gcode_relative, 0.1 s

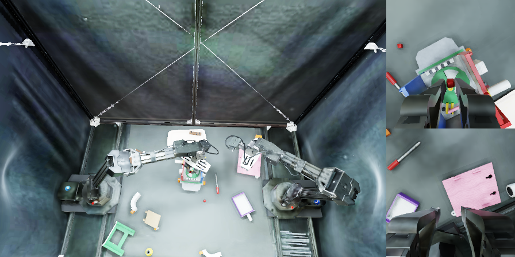R 146 -271 171, 0 -1 -100, 86 -50 0, 29. L 98 9 144, -15 10 -98, 53 85 0, 11. Camera -212 12 1254, 44 -1 -90, 2 -100 2

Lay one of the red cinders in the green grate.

T2 G91 G1 X-0.1 Y-0.4 Z-4.4 A0.0 B0.0 C0.0 S0.0
